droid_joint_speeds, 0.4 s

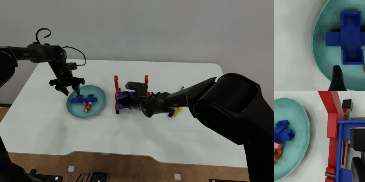R joints 44 127 -66 9 -14 28, 360 60 87, 51 49 -71, 25 -87 -42, 10. L joints 2 123 -82 1 57 -6, 383 316 96, -10 -1 -99, 12 -99 0, 47. Camera 10 -9 658, 58 3 -82, 6 -100 0

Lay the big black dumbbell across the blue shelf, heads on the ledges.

[0.01, 0.01, 0.01, -0.01, -0.03, 0.01, 1.00, 0.00, 0.00, 0.00, 0.00, 0.00, 0.00, 0.53]
